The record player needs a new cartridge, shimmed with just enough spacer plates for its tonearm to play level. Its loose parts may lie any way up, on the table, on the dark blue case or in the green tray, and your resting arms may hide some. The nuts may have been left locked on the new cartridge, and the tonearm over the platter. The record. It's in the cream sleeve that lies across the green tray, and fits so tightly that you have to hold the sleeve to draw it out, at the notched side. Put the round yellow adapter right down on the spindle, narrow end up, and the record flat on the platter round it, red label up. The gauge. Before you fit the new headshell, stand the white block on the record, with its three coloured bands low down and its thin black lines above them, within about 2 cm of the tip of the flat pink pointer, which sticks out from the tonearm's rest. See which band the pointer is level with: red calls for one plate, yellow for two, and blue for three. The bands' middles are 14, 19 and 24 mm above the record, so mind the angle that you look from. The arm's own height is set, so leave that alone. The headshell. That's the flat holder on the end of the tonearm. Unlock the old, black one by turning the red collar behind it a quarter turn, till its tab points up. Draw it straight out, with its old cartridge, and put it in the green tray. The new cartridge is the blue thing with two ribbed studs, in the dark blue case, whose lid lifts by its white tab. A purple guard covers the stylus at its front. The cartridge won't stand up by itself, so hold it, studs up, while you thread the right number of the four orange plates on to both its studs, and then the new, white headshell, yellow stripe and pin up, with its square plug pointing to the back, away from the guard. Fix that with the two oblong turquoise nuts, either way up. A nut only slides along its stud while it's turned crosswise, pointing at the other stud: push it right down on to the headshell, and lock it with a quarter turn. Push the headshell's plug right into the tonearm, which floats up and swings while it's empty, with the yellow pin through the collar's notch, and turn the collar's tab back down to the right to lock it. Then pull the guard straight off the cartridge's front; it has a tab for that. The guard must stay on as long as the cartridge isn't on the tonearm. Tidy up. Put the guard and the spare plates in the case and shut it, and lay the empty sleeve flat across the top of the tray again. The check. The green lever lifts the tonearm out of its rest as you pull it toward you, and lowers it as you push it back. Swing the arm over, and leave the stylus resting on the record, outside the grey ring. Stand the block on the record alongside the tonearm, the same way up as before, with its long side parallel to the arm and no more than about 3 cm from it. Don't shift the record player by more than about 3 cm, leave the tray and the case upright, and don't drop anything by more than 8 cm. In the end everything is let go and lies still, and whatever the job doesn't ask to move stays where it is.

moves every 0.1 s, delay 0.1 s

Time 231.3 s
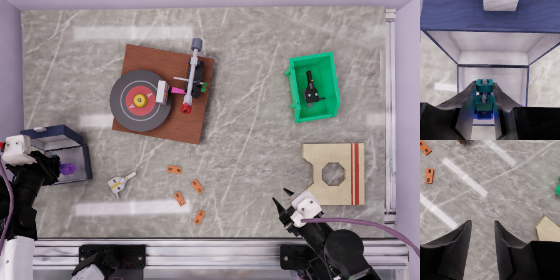C591 R537667217446558562576501565031 L386694238490573567599499515020

L498491503
L498491504
L498492503
L499495502
L500497501
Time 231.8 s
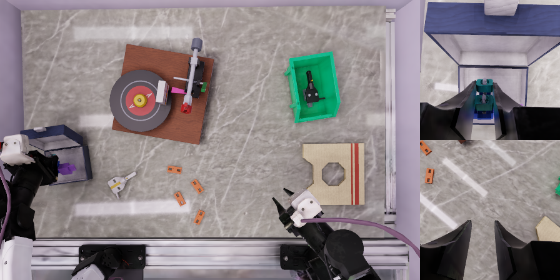C591 R537667217446558562576501565031 L385692238490573568599499515020

hold
hold
hold
R493503500501498505507 L515498500502503499490
R486505501501497509507 L530495499505505498490
R480509503501495512506 L543494498507507497490
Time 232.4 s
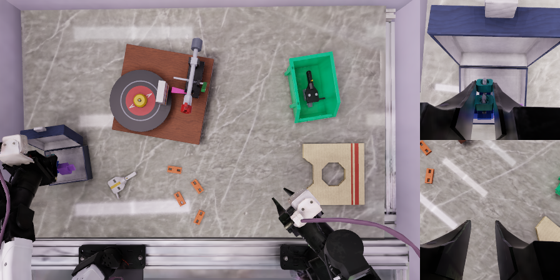C591 R537667217446557562576501565035 L386690239490572569599500515020

R481509502500496511500 L541500497505506496490
R478508502501495513500 L542505496504506495490
R476505503501494515500 L541507497504506495490
R473508503501493517500 L548508496505507495490
R477506501501493514500 L538506497505505496490
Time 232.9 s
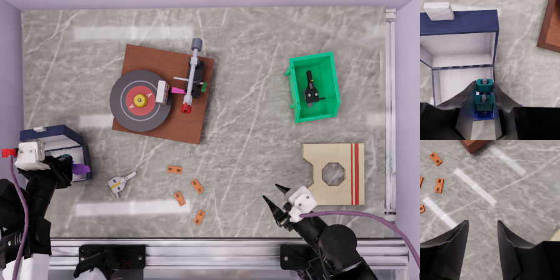C591 R532670219438550560573510567038 L401686238498565576600496506020

R476504502502493515500 L536504499506504496490
R475503502503493515500 L536504500506504497490
R473504501503493517500 L544505499506505496490
R477503500502494514500 L534505498504503498490
R476501500503493515500 L531503499505502498490
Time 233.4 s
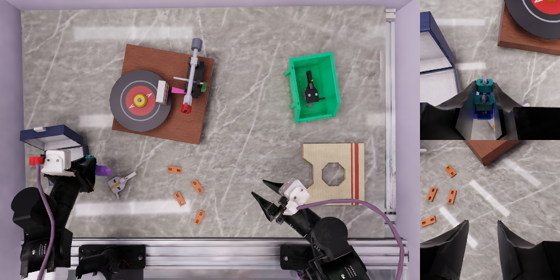C591 R526674220429541557568520570038 L418684238510558581599491494020

R474499500503492516500 L531504500505501498490
R472503499503492517500 L539505499506503497490
R477502497502493514500 L530506499505502498490
R475499497504493515500 L529504500506501498490
R474495499505492516500 L529503502507500498490
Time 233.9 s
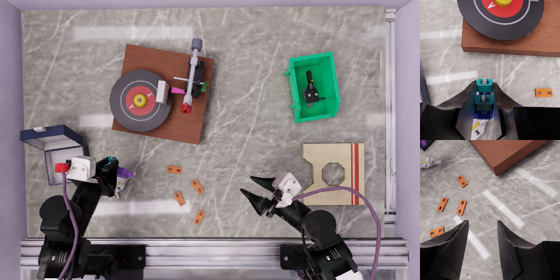C591 R519678222422531554562530573038 L433681237520552583598488484020

R471499500505492517500 L538502501508502498490
R477500498504493514500 L529503501506501498490
R478494499505494512500 L527501503507499498490
R478487501506495510500 L528500504508499498490
R476488503506496508500 L537500502509501497490
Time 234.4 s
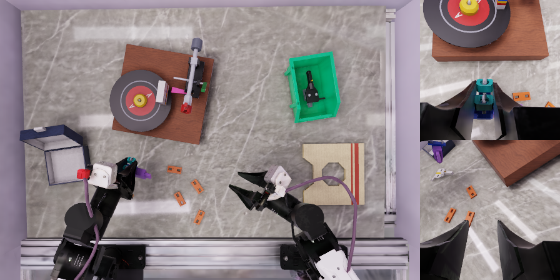C591 R511681224416521550555537575038 L447679237528545585596486476020

R481491502504497505500 L528503502506500498490
R486487502505498505500 L526503504506499498490
R492484503505499505500 L528502505507499498490
R495485502505500504500 L537501504509501497490
R495489501504500503500 L529501503508500498490
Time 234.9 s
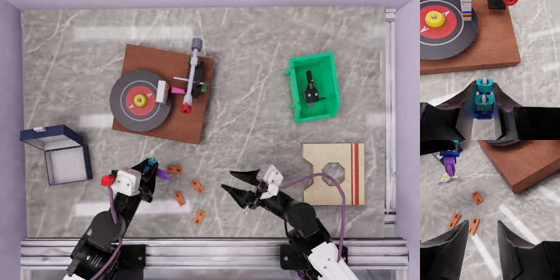C591 R507681224414518548551537578038 L462677236536537585593485467020

R496490501503500503500 L528498505509500497490
R496491500503499502500 L529496505509499497490
R498493501 L538496504510501496490
R498496500 L530497504508500497490
L530490506510500495490
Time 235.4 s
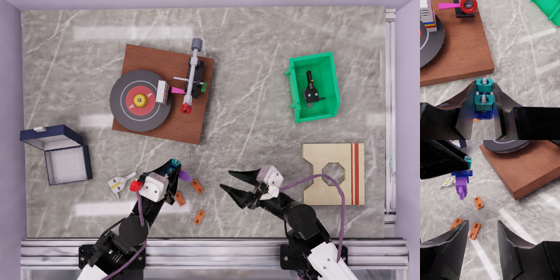C591 R506679225414514548550536579038 L476677235544531584590486458020

L530484508511500494490
L535482507512501494490
L534483507511501494490
L522483507509499495490
L517484507509498496490
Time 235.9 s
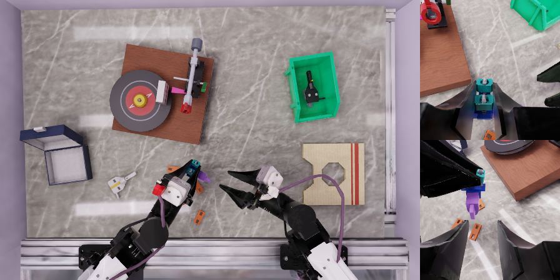C591 R506678225413514548550536579038 L489676234550524583587486452020

L514486507508498496490
L515489506507499497490
L513493505506499498490
L511493504506499499490
L511492504506499499490
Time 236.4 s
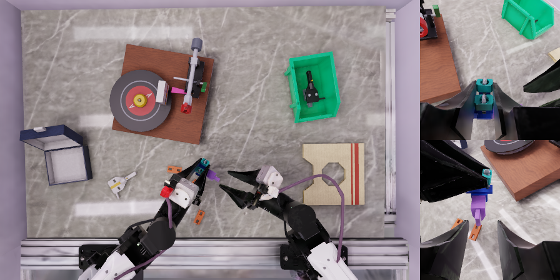C591 R506678225413514548550536579038 L494674235552519583585485450020

L511493504506499499490
L511493504506499499490
L508494504506498499490
L505495504505498499490
L502495504505497499490
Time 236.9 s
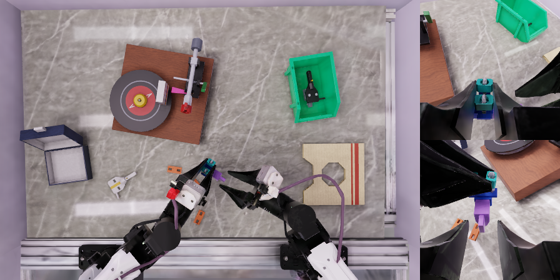C591 R506678225413514548550536579038 L498673235554516582584485448020

L501496504504497500490
L501497504504497500490
L501497503503497500490
L501498503503498500490
L500498502
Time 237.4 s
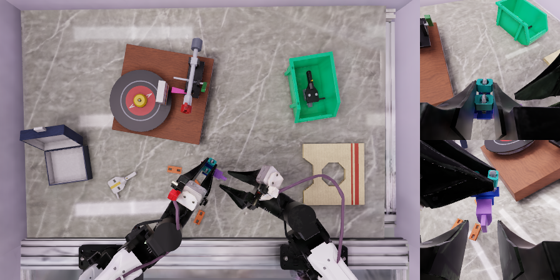C591 R506678225413514548550536579038 L498672236553514584585486449020

L500497502
hold
hold
hold
L500502499
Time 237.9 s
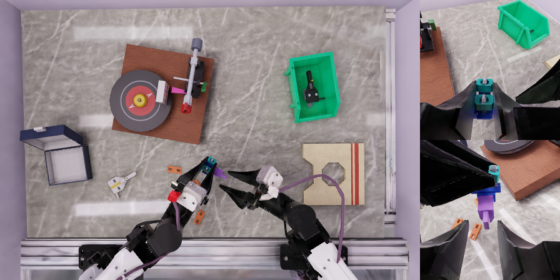C591 R506678225413514548550536579038 L498671236552512585585487450020

L500502499
L500502499
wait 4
R496501504503500500500
R492501508505500499500
R491501508506499499500
R489500510505500500500
R490499510505500501500
R490498510505501501500
R491498509504501501500
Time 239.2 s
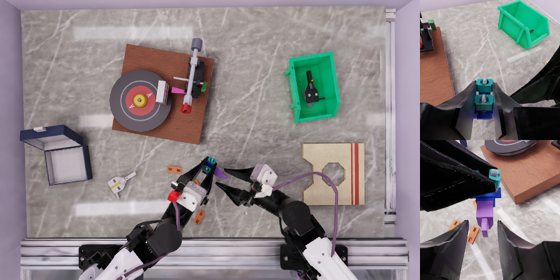C591 R502680227413514547549533581038 L498671236552512585585487450020

R492498508503501501500
R491497508503501501500
R490499509
R492500507
R495500506
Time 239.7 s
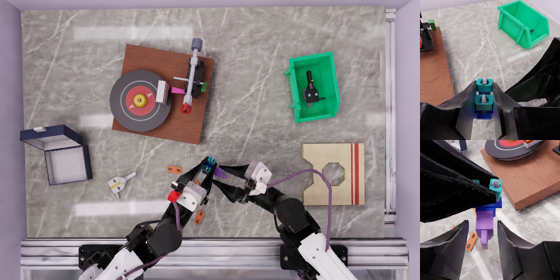C591 R499679228413513547548532581038 L498671236552512585585487450020

R498500504
R498499504
R498499504
R498500504
R498500503
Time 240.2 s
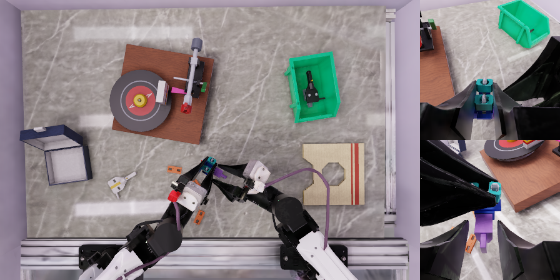C591 R499679229413513547549532581038 L498672236552513585585487450020

R499500502
hold
hold
hold
hold
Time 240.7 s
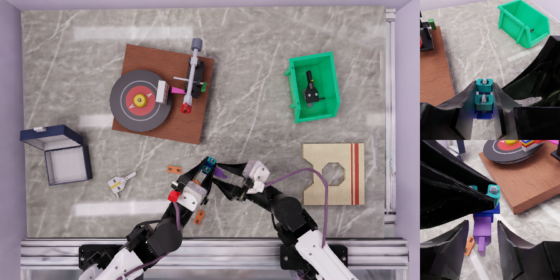C591 R499679230413512548549531581038 L498672236552513585585487450020

hold
hold
R500501500500500500462
R500501500500500500462
R500501500500500500474
R500501500499500500480
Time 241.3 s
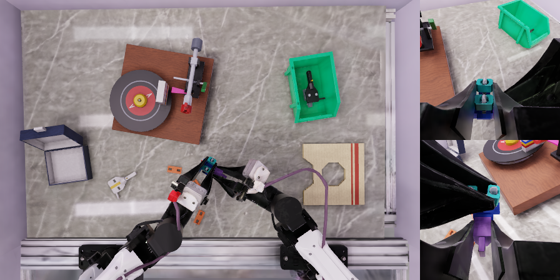C591 R499679230413512548549531581020 L498672236552513585585487450020

R500501499499500500480
R500501500499500500480
R500501500
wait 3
L500500500500500500514
L500500500500500500510
L500500500500500500509
hold
hold
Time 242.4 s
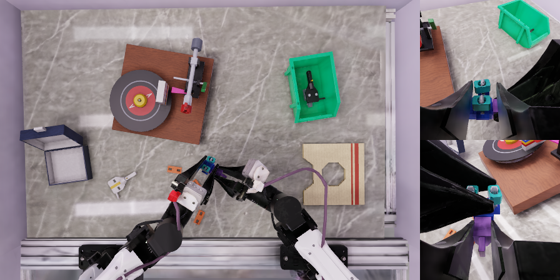C591 R499680230413512548549531581020 L498672236552513585585487450030

hold
L495499493
L491498487
L488498482
L489496482
L490498486
L490503490499497501500
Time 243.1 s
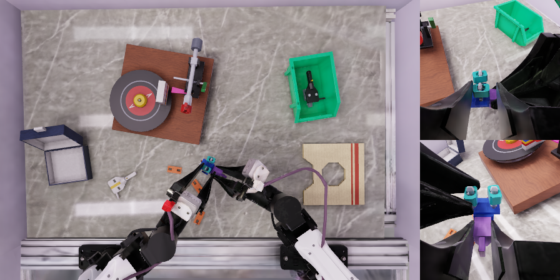C591 R499680230413512548549531581020 L496670231554511583584486447030

L489505492498497502500
L490506492498497502500
R500498499 L490504492499497502500
R500498499 L490503492499497501500
L491505495499497502500
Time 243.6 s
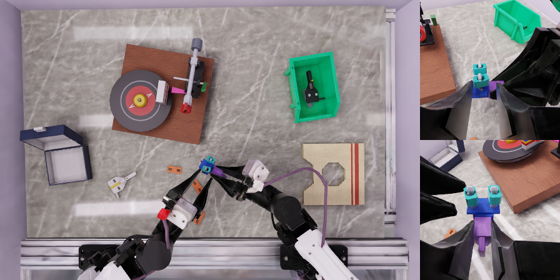C591 R499680230413513548549531581020 L494669228554511583584487447030

L492505498499497502500
L494505500499497502500
L495506500498497502500
L495506500498497502500
L495505500499498501500
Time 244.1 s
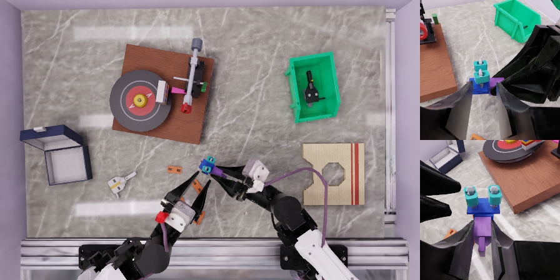C591 R499679230413512548549531581020 L493669227554511584584487448030

L496503501
L497502501
hold
hold
hold
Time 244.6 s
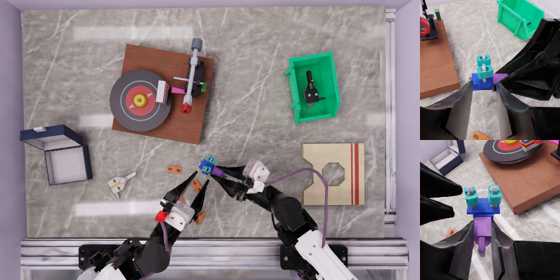C591 R499679230413512548549531581020 L492671227552513584585487449030

R501507499505500497490 L497500500494495498490
R501513499510500494490 L494501500488490497490
R502519498514499492490 L492502500483486496493
R503525498517499490490 L493497501480485495500
R505532497517500488490 L493497501479484495500
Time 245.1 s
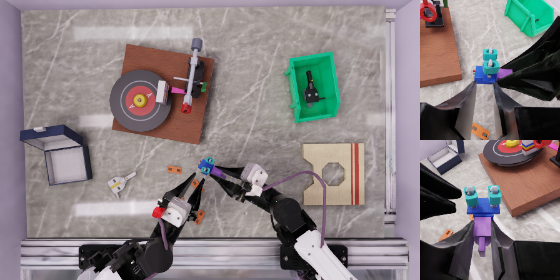C591 R498680229413511548549523584020 L490672226546520587589481458021

R505531498519501488490 L491500500478483495500
R504520499515501492490 L490504499477482496500
R504511501512501495490 L490506498476482497500
R504504502508501498490 L490506498476482497500
R503503501505501499490 L490509498476482498500
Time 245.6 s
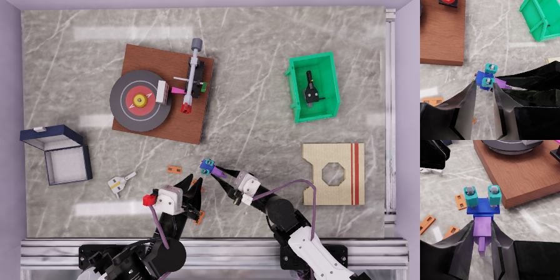C591 R499687229414513549550506587020 L488670227532538587592465482021

R504506499503501498490 L489510498475482499500
R504509499 L489510498475482499500
R504509498 L489508499476481499500
R502507499 L490508498475482498500
R501503499 L492508496475483498500
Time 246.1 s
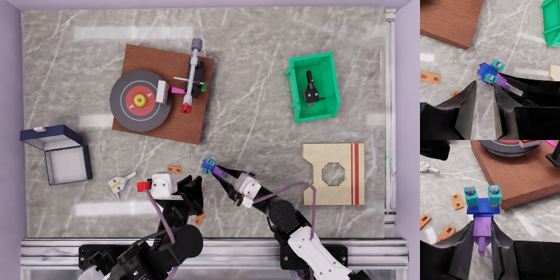C591 R499688229414512550550503586020 L487670227517558580591459510021

L494507495474484497500
L495507494474484497500
L497507493473484497500
L498508493473484497500
L498508492473484497500
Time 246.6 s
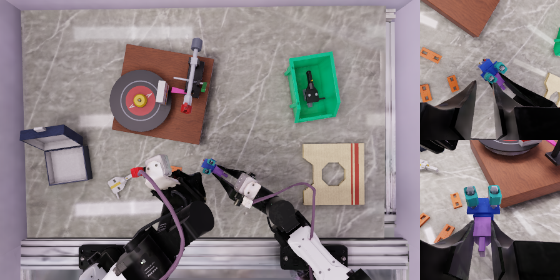C591 R500688229414512550551502586020 L486670229506576565583460539021

L499508491473484497500
L499508490473484497500
L501508491473483497500
L502509491473483497500
L502509491472483497500
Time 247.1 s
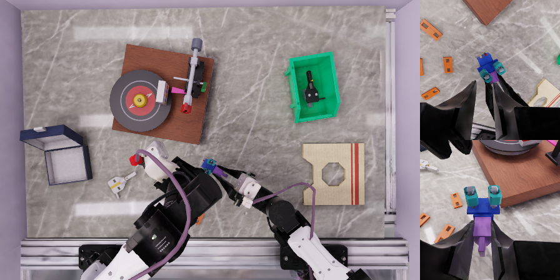C591 R500689229414512550551502586020 L489672230500591542569470566021

L503510490472484497500
L503510489473484497500
L503510488475486497500
L502508487478488498500
L502507488479489498500
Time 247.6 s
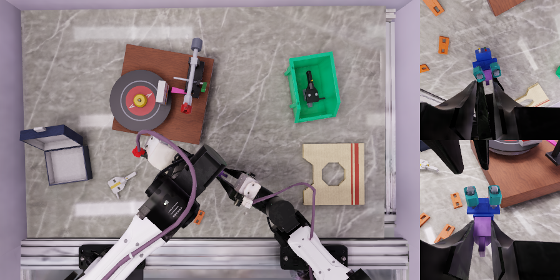C591 R500689229414512550551502586020 L492675231501598519554483582021

L502506490480489498500
L502507491480489498500
L500506490483491499500
L498504489486494500500
L497501489490497501500
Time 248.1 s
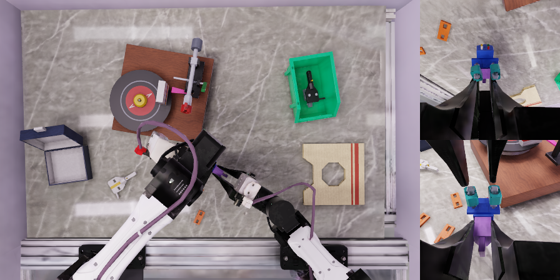C591 R500689229414512550551502586020 L494677232503600506545493589021

L497499491492498501500
L497499492493499501500
L496500492493499501500
L496501493494499502500
L496502494495500502500
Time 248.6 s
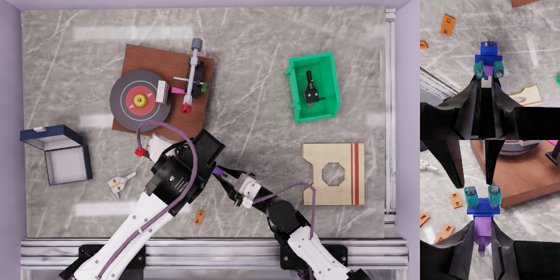C591 R500689229414512550551502586020 L494677230504600502543497590021

L497501496497500501500
L499500498
hold
hold
hold
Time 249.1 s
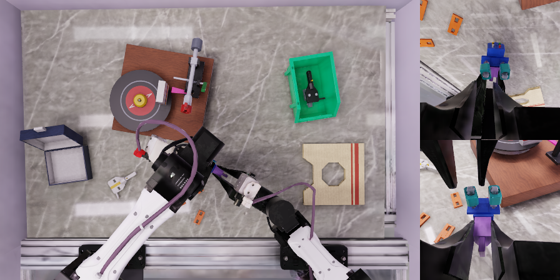C591 R500689229414513550551502586020 L493677229502600497543501590021

hold
L500503501
L499506502
L499509502
L499512501500500501500
L499512501
L501512500
L501514500
L500515499
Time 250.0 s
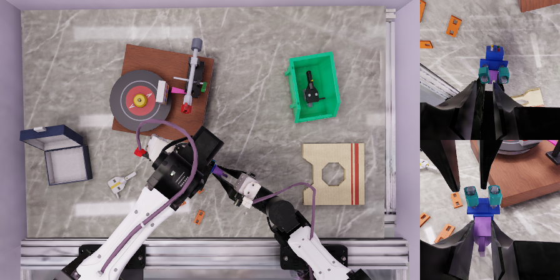C591 R500689229414513550551502586020 L493679229502600497542501591021

L500511500
L501508501
L501506501
L500506500
L500506500
